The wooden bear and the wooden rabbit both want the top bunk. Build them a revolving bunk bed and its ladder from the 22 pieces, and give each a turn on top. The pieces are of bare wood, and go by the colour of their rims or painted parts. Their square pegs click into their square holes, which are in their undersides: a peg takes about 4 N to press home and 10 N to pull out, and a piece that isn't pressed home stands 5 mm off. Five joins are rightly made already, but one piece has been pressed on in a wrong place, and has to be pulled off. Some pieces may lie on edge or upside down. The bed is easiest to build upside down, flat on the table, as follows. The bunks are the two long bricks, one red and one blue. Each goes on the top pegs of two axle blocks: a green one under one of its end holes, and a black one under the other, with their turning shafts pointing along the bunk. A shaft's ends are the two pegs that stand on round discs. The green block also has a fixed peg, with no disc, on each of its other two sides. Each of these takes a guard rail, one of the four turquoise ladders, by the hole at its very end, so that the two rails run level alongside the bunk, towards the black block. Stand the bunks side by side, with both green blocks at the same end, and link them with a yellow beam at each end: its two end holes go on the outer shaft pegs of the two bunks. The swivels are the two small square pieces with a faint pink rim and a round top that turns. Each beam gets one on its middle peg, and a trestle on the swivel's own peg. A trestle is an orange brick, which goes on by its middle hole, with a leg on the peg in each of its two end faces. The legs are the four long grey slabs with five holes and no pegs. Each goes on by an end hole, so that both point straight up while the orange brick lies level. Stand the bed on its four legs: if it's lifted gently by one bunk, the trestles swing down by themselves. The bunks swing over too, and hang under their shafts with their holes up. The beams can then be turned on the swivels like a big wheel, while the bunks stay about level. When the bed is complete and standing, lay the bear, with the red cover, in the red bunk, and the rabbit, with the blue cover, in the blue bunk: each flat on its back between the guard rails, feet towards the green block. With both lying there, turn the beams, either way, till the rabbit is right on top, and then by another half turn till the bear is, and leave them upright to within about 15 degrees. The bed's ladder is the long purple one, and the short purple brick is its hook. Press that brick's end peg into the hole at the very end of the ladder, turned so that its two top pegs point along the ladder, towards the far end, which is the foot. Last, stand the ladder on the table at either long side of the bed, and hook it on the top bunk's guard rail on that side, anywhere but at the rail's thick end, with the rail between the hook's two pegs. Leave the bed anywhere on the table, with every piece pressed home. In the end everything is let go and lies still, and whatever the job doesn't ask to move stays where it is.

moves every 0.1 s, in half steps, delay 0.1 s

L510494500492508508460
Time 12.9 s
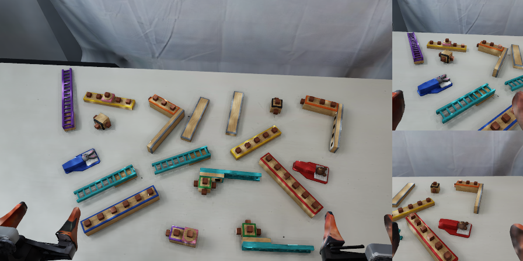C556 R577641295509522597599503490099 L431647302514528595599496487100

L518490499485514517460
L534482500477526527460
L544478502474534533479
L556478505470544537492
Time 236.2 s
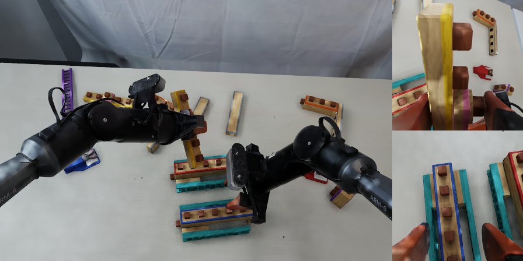C556 R518658312444583498502504600044 L500632338564565541577441474042

R495558482505478488500 L449500484507502514490
R496546490504488492500 L457502486505500512490
R494538494502494494500 L463502488504500510490
R496528498 L476502491504500506490
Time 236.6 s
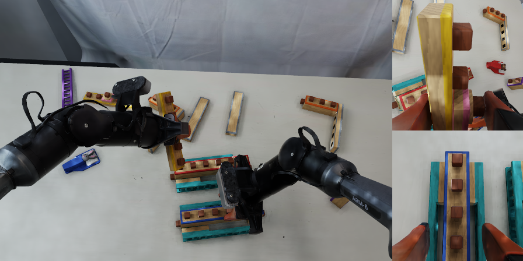C556 R517666310449586494490500599044 L492631335559568543580449470042

R500518500 L486502495
R502514502 L494502498
R502512502 L496502500
R502512500 L496502500
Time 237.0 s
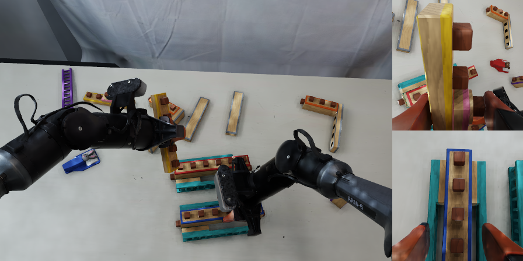C556 R516667309450586494488500599044 L490631334558569543581450470042

R502512500
R500508500
R500504500
hold
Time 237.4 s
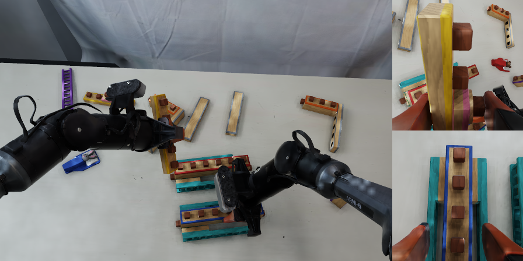C556 R516668309451587494489500599044 L490631334558569543581451470042

hold
hold
R490516500
R484528499498502502500
R480532497
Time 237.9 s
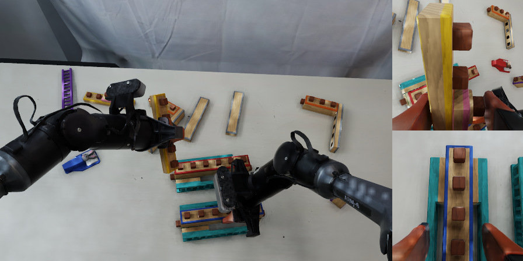C556 R515670309451587493490502599044 L490631334558569544581451470042

R486524499
R488518501
R490516498
R490516498
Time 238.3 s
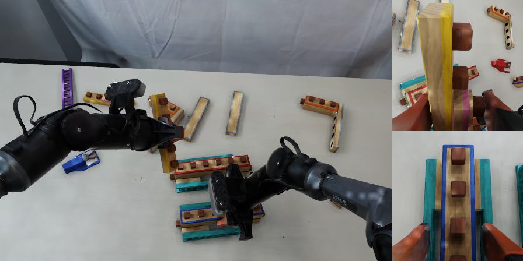C556 R513674309450586494491501600044 L490631334558569544581451470042

R490514498
R492512500
R492512500
R494512500
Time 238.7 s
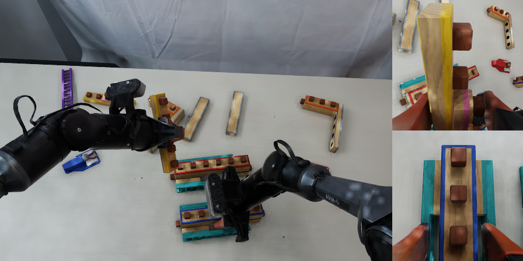C556 R512677309450586494491501600044 L490631334558569544581451470042

R496508500
hold
R500498498
hold
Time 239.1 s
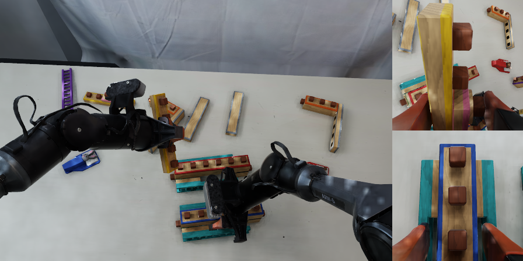C556 R511678309450586494491501600044 L490631334558569544581451470042

R500498498502498500460
R500498498502498500460
R500496500502500500469
R500496500502500500469
